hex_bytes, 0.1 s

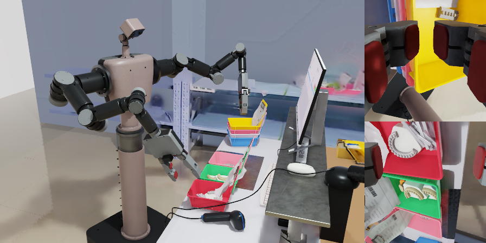R 21 762 1371, 49 85 20, -81 36 45, 106. L 401 720 2120, 0 86 -50, -2 -50 -86, 22. Base. Head 16 48. Camera 900, 0 34 94, 100 0 0

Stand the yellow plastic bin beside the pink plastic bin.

8008008008008008000017FD7B984484A803808BED800800800800800
